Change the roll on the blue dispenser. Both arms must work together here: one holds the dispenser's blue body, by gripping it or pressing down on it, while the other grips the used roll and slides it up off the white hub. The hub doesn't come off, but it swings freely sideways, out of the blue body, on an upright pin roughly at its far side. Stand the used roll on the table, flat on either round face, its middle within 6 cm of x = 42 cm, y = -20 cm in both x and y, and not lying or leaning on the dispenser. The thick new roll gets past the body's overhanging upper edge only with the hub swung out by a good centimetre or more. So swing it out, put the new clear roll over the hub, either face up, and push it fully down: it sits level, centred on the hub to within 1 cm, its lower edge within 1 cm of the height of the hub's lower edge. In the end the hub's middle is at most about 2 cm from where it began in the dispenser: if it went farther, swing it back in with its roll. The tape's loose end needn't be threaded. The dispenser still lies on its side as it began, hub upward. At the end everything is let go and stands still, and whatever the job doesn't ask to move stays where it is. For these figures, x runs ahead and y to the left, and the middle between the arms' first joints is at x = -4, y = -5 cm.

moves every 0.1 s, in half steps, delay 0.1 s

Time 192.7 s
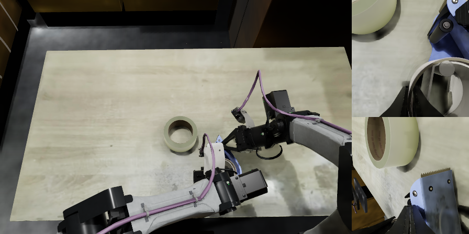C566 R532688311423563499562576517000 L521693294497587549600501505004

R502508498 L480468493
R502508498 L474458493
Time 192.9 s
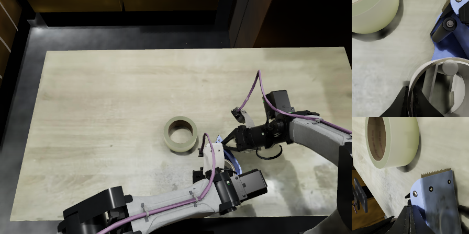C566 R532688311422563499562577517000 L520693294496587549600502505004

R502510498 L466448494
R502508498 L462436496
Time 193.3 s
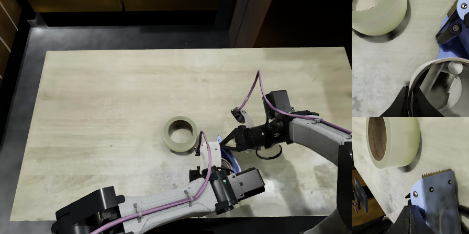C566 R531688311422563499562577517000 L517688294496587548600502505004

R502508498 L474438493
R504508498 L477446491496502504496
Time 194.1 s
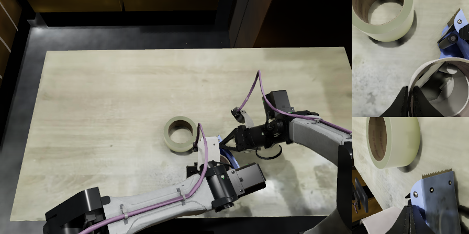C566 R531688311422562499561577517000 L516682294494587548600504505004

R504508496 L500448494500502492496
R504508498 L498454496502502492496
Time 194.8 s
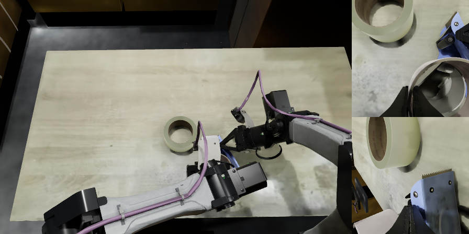C566 R531688311422562499561577517000 L516679294495588548600503505004

R504508496 L502474498502502494496
R504508496 L504492502
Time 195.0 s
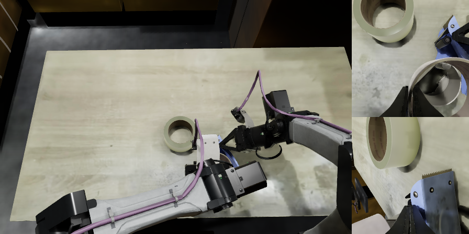C566 R531688311422562499561577517000 L515675293497588548600501504004

R504508496 L504504504
R504508496 L504506504
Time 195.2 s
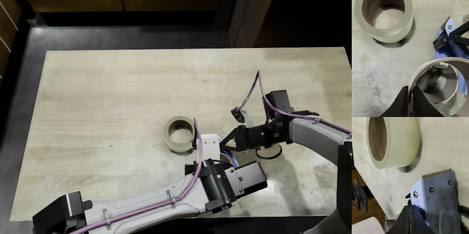C566 R531688311422562499561577517000 L515675293497588548600501504004

R504508496 L504506504
R504508496 L504506504
R504508496 L504506504
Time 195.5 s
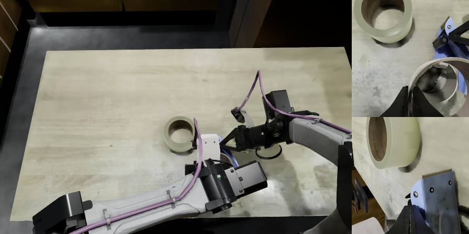C566 R531688311422562499561577517000 L516675294498588548600501504004

R504508496 L502506502
R504508496 L500506502
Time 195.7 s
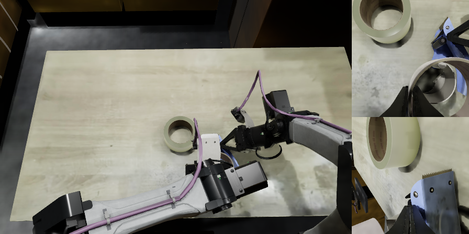C566 R531688311422562499561577517000 L516675294498587548600500504004

R502508496 L498506502
R504508496 L498506500
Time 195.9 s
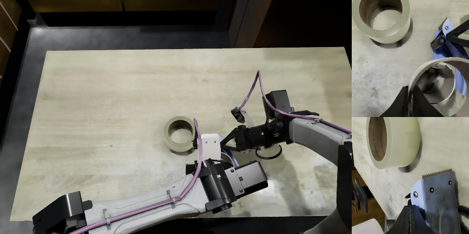C566 R531688311422562499561577517000 L516674294498587548600500504004

R504508496 L498506500
R504490496504502498500 L498502506
R504470496512500499500 L499496512
R504452496518502499500 L499492516
R504434496522502501500 L501486520
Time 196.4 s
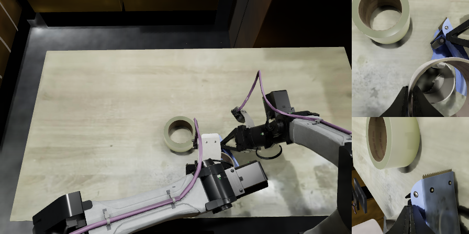C566 R532688311424565502564574520000 L517674294499587549600499503004

R520418493522504495500 L499488522
R538406492520508491500 L497490522
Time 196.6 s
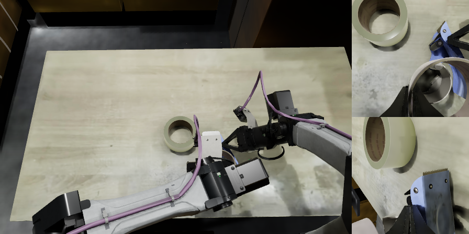C566 R534685312427568507567570524000 L517672296500587549600498504004

R537418486514508493500 L497498516
R545420483509510489514 L497500518498502506497
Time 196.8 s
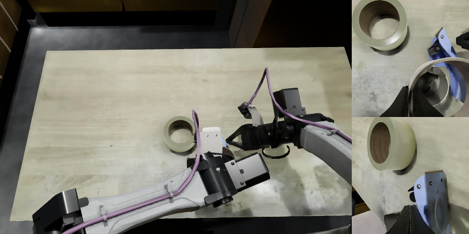C566 R538680312432572513572565524000 L517671297500587549600498504004

R549422481509510485506 L497500522498504506496
R547420483509508487500 L497500524498506504497
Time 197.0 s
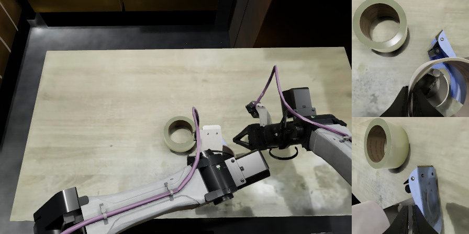C566 R543678312437576516577560522009 L517671299499587549600499503004

R551412483513510485507 L500504542500514502497
R555412481511510483513 L505506558500524502497
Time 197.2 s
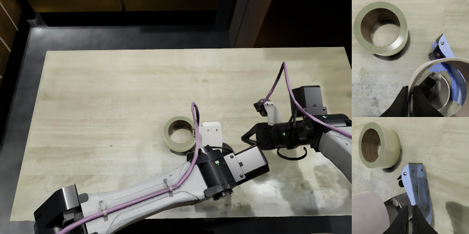C566 R548673312443579521582553521008 L516670301499587549600500501004

R549420479509510485507 L509508562502526500497
R551418479511510483519 L510512572502532500497
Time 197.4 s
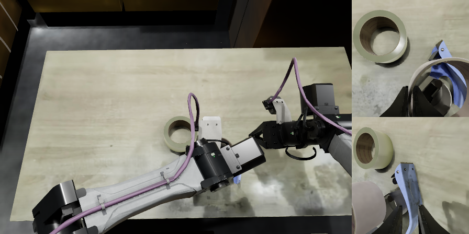C566 R554669312450583525586546519015 L516670306502587550600500496004

R553420477511510481519 L514516575502540500497
R547424475511508483509 L516516571502540500497
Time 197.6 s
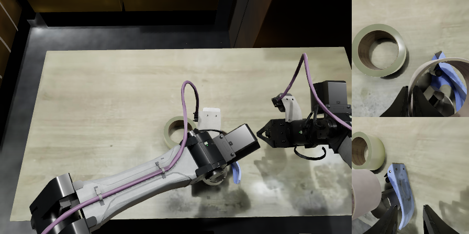C566 R559665312457586529590539517034 L517670312506586550599500489004

R549420477513510483519 L520518577504542500497
R553418475513510481519 L522522579504546500497
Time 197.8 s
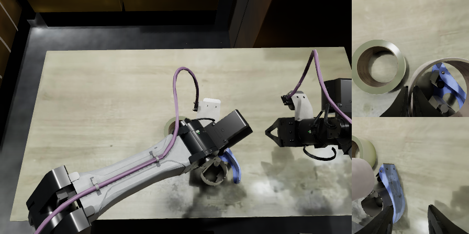C566 R564661311465588532594532515043 L516670319510586550598500481004

R547422477511510483510 L524524571504544498497
R549420477513510483519 L526520577504546498497
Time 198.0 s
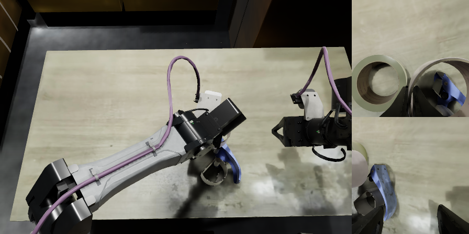C566 R570657311473589536596524511052 L517673324514586549596501471004

R551422475513510481519 L531514582506546496497
R545426475513508483509 L532508576506544494497
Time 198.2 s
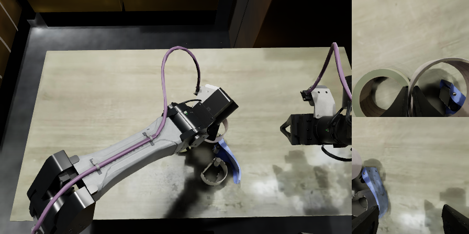C566 R575653311481591538598517508071 L517674330518586548593502462004

R547422477515508481519 L534506578506544492497
R549420477517510479519 L532504576506544492497
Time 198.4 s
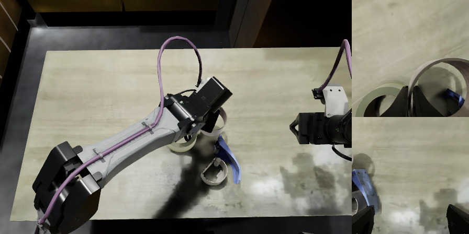C566 R580649310489591540599510505080 L517676336522586546589501454004

R545424477517508483510 L534502570506540492497
R521440479514504491500 L532518564504538494497
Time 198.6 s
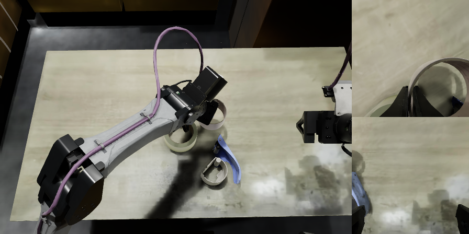C566 R585645310498590543600502501089 L518676343527585545585501447004

R499456482510498499500 L529532560502536496497
R483468485508496506500 L527548547498528498497
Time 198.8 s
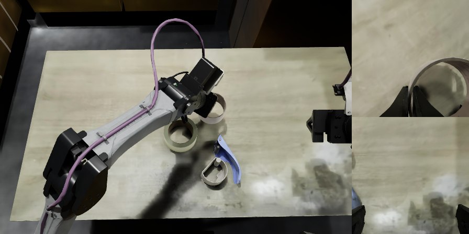C566 R588644309501590544600499499089 L520678348530585543581501441004

R479470487508494508500 L520556533496522500497
R477468489511494509500 L515552517494514500497
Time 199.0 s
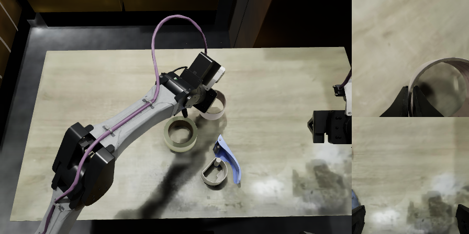C566 R588644309502590543600498499089 L520683351531586541578502437004

R477468489511494509500 L515542509494510500497
R479470491511496509500 L513528509496508498497
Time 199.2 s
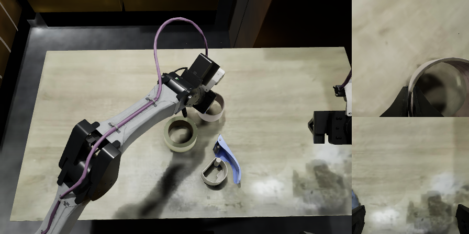C566 R588642308502590544600498499089 L521688351531587538576502435004

R482480495509496510500 L511522509496506496497
R486492499504496508500 L509520510
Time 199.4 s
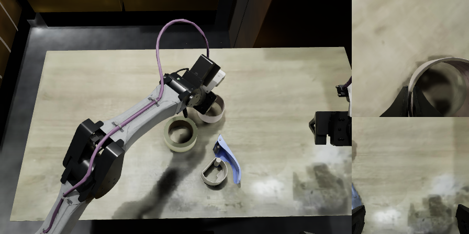C566 R586640308500588547600499500089 L521689352531587537575502434004

R492502500 L509520510498502496497
R496504500 L509522510498502498497
